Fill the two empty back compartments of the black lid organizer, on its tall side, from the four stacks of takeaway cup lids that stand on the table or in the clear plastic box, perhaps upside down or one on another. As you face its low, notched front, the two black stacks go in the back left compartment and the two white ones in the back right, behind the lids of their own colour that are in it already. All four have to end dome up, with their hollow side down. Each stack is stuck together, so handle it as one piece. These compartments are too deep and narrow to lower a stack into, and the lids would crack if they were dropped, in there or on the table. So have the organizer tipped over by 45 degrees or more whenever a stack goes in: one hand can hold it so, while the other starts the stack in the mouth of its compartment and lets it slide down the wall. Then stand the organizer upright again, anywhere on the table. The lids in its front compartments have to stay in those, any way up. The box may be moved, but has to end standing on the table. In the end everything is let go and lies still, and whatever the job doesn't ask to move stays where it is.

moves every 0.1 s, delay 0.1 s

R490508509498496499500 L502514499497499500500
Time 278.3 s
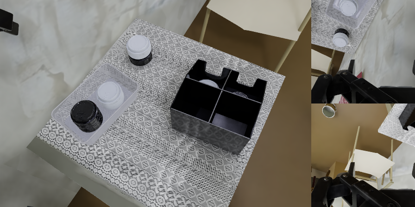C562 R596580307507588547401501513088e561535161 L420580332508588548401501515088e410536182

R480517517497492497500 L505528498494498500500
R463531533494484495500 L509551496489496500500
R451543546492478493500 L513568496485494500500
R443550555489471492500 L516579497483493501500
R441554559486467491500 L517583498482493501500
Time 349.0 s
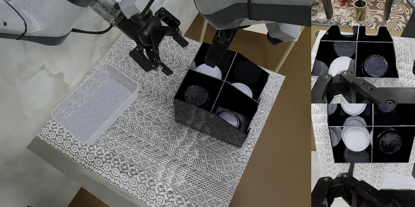C562 R524615340486599507454500411088e565509228 L506619338568565466457498410088e428512264

R499501510499502498500
R497500508
R497500506
R498500503
hold
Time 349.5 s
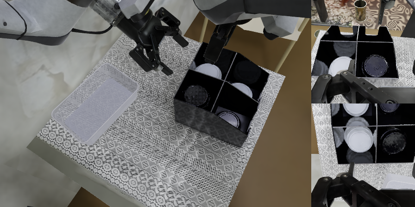C562 R524616343488599506453499412088e565510231 L506619338568565466457498410088e428512264

hold
hold
hold
hold
hold
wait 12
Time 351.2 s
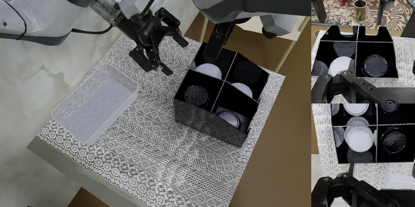C562 R524616343488599506453499412088e565510232 L506619338568565466457498410088e428512264

hold
hold
hold
hold
hold
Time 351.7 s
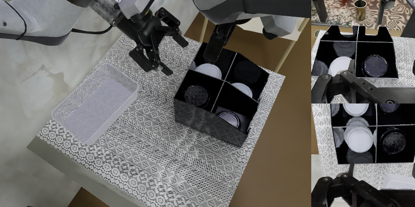C562 R524616343488599506452499412088e565510231 L506619338568565466457498410088e428512264

done
